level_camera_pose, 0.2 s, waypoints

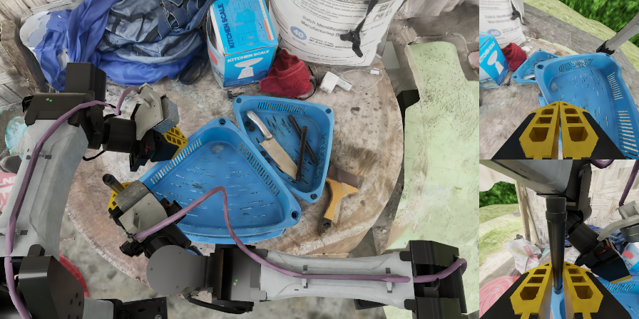R -145 560 129, -68 14 72, 73 -1 69, 11. L -65 615 236, 88 47 7, 20 -23 -95, 0. Camera 830, 6 95 32, 100 -7 0
R464640282432514572573499569011 L484654309588547507520477405000

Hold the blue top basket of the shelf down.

R463643282432514572573500569000 L484657309587550506521474406000
